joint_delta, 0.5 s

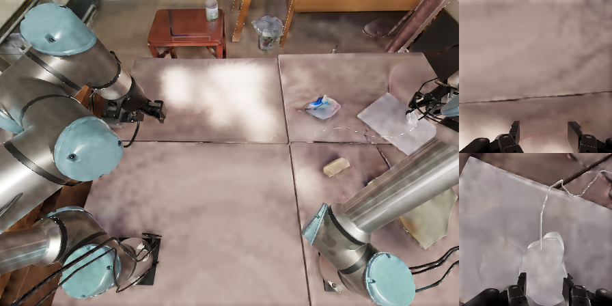R joints 44 -52 76 -114 -90 -14, 597 -787 90, 0 0 -100, 52 85 0, 45. L joints 54 -110 115 -105 -84 -30, 410 265 297, 21 -2 -98, 9 100 0, 61. Camera 80 12 756, 43 2 -90, 2 -100 -1

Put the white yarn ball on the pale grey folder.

R491499504497500502460 L500500500500500500501
